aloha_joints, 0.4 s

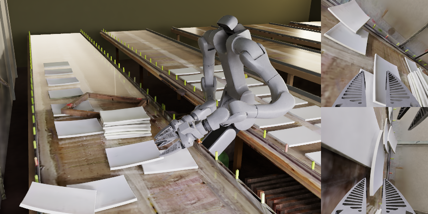R joints -83 -19 -64 -105 -84 -51 6, 431 69 47, 92 24 -31, 30 8 95, 45. L joints 99 38 -27 -117 -86 47 6, 508 310 130, 77 -37 -52, 2 -80 60, 61. Camera 998 1694 875, -32 -88 -34, -94 34 0
[1.731, 0.667, -0.467, -2.044, -1.505, 0.820, 0.106, 0.51, -1.444, -0.334, -1.117, -1.831, -1.466, -0.891, 0.107, 0.37]

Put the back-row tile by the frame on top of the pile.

[1.752, 0.648, -0.481, -2.048, -1.502, 0.805, 0.091, 0.50, -1.440, -0.315, -1.107, -1.792, -1.444, -0.881, 0.071, 0.38]
